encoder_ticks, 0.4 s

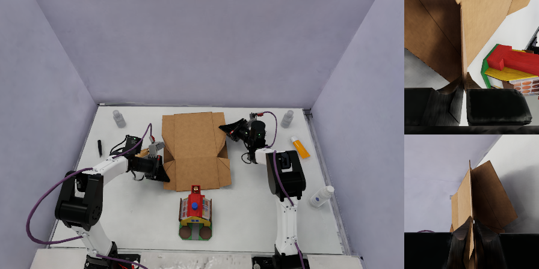R joints 9 135 79 44 -32 71, 565 -106 91, 75 64 -16, 3 -28 -96, 4. L joints -9 105 61 -24 49 0, 319 130 54, 12 -78 -61, -36 -61 70, 3. Camera -86 -35 980, 56 2 -83, 2 -100 -1
2150,3580,2950,2553,1679,2857,4,1946,3244,2739,1771,2611,2051,3

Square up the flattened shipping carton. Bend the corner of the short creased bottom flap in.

2131,3527,2876,2596,1680,2894,0,1963,3246,2714,1828,2693,2186,0
